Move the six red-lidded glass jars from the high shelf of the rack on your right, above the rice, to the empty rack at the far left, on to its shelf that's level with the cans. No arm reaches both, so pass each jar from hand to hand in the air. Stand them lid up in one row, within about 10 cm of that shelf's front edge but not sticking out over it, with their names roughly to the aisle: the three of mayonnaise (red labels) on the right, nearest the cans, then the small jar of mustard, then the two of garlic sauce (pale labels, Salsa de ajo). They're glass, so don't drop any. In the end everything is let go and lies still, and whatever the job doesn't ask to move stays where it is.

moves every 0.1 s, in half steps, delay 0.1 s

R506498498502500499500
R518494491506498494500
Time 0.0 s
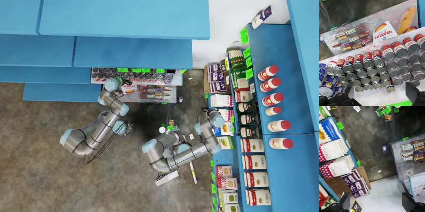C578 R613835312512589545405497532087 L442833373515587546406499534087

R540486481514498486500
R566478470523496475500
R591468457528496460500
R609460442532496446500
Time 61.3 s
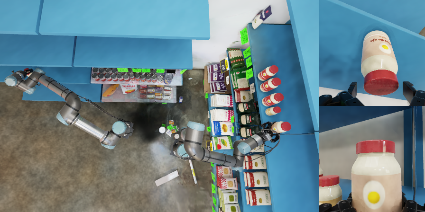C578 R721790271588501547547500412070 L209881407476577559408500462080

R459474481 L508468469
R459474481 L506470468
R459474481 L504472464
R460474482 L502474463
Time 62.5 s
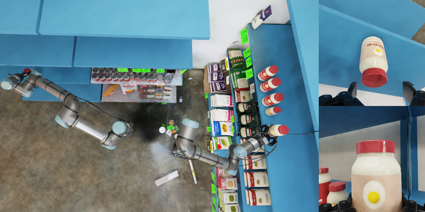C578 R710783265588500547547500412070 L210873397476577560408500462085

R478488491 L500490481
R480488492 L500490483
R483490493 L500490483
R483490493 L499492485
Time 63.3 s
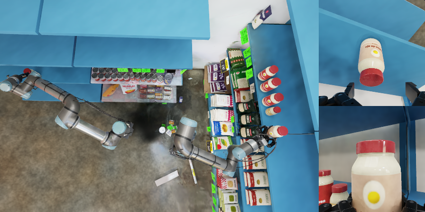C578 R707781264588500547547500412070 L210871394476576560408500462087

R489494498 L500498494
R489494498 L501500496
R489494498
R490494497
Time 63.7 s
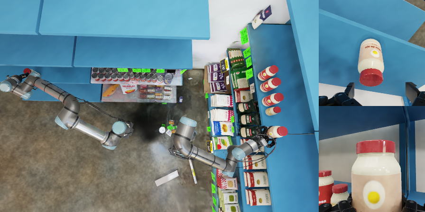C578 R706780263588500547547500412070 L210870394476576560408500462087

R490494497
R490496497
R490496497
R489496498
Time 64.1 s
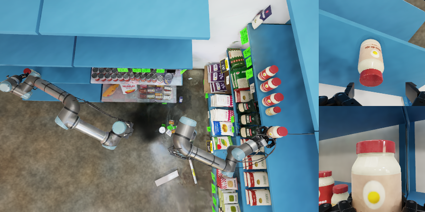C578 R705780263588500547547500412070 L210871393476577560407500462087

R489494498
R489494498
R491496499
R493496498
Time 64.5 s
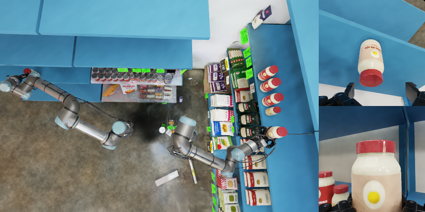C578 R704779262588500547547500412070 L210871393476577559407500462087

R494498500
R496498499
R496498501
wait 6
L501496497
L508488493
L520476484499498498500
L535460473497496499500
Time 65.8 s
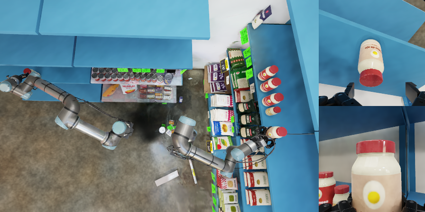C578 R703779262588500547547500412070 L211870393476577559408500462087

L552446460497492499500
L569434448497490499500
L589426434497490497500
L609422423495488498500
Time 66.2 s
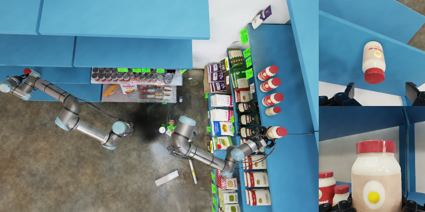C578 R704779262588500547547500412070 L216864389475577558409500459087

L629422409495488498500
L648426396495486498500
L665436384495486498500
L680448374495484498500
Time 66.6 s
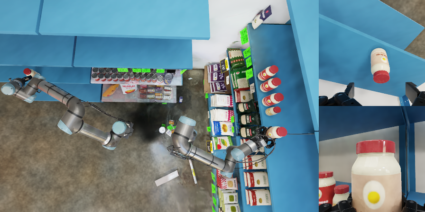C578 R704779262588500547547500412070 L233854377472579555411500454087

L691464368495484498500
L700480363495484498500
L702496362495486498500
L698512364495486498500
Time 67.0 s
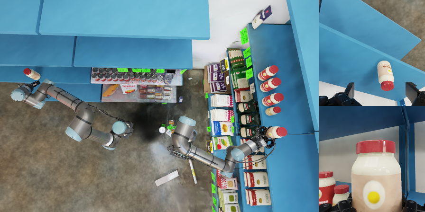C578 R704779262588500547547500412070 L252849363470580552414500449087

L691524368497486497500
L677534378497488497500
L660540390497488499500
L638542404497490499500
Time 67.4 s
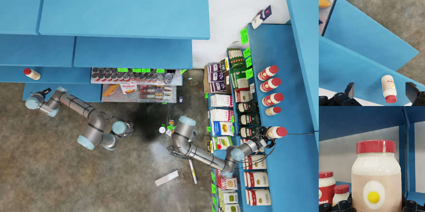C578 R704779262588500547547500412070 L275851347468581549417500444087

L612540422497492499500
L582532443
L553522464
L529514481
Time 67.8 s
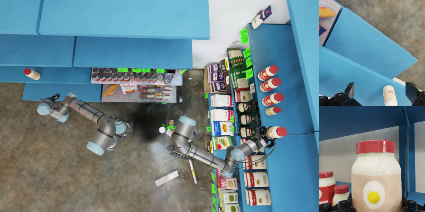C578 R704779262588500547547500412070 L290856336466582546419500441087

L516508490
L507504495
L504502499
hold
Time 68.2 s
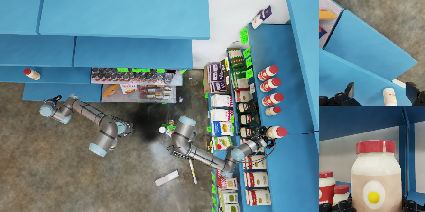C578 R704779262588500547547500412070 L292856335466582546419500441087

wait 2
L504500505
L514500514499500496500
L528500530498498494500
L547500549496498489500
L571498568495496485500
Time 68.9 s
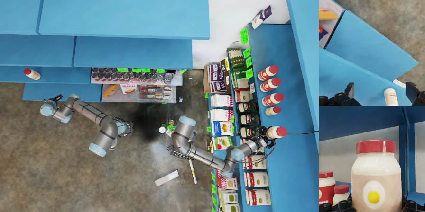C578 R704779262588500547547500412070 L295856337467583546420501441087

L594498585493494481500
L618496598490492478500
L640494607488492477500
L662494610485490476500
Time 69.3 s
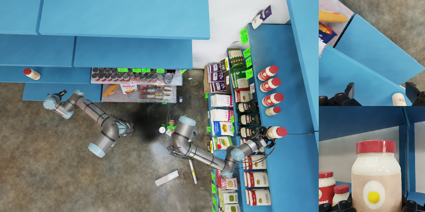C578 R704779262588500547547500412070 L304856346472586543421505439087

L682492605482488479500
L696488598480488480500
L709486587478486485500
L718484571476486487500
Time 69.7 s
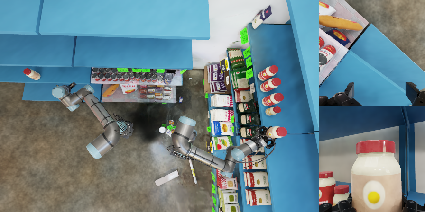C578 R704779262588500547547500412070 L328855361480592534425508434087

L721482553476486494500
L720478534476484498500
L713476515479486505500
L704472500481486511500
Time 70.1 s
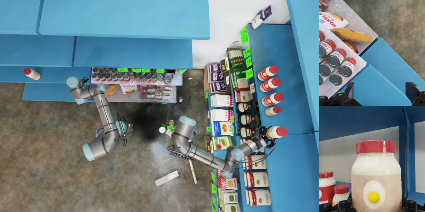C578 R704779262588500547547500412070 L355853368481595524430503429087

L688468486485486516500
L673466474490488520500
L656462466496490525500
L638458464503492527500
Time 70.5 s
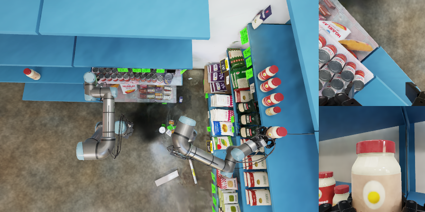C578 R704779262588500547547500412070 L376850367474595517433495426087

L618456462510494528500
L602456464514496529500
L586456467520500527500
L573456474524502525500
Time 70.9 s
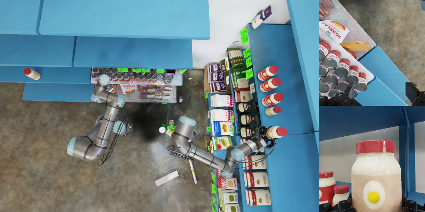C578 R704779262588500547547500412070 L393844362462590519437489423087

L563458480527504522500
L552460486528504520500
L545462490529506515500
L538466495527506511500
